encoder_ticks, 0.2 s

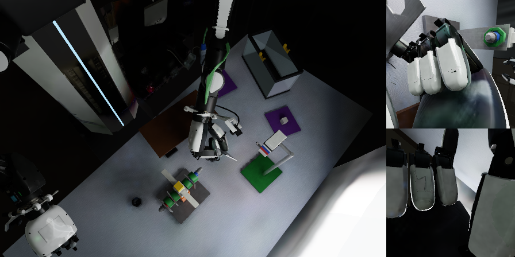R joints -62 -23 27 72 47 -120, 326 -344 129, 0 10 -99, -100 4 1, 45, tips 39 103 69, 40 33 75, 23 74 8, 39 72 -5, 53 72 -17. L joints 35 -58 52 84 -6 58, 439 161 97, 34 30 -89, 19 -95 -25, 1, tips 32 -87 67, 31 -58 69, 19 -74 9, 32 -73 -5, 47 -73 -20. Camera 541 -50 857, -27 23 -93, 65 76 0
1346,1782,2350,2863,2587,680,45,39,103,69,40,33,75,23,74,8,39,72,-5,53,72,-17,2446,1393,2634,3004,1985,2704,1,32,-87,67,31,-58,69,19,-74,9,32,-73,-5,47,-73,-20

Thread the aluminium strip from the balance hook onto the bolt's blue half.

1346,1782,2350,2863,2587,680,50,39,102,69,40,33,75,23,74,8,39,72,-5,53,72,-17,2468,1409,2674,2906,1831,2842,0,32,-87,67,31,-58,69,19,-74,9,32,-73,-5,47,-73,-20
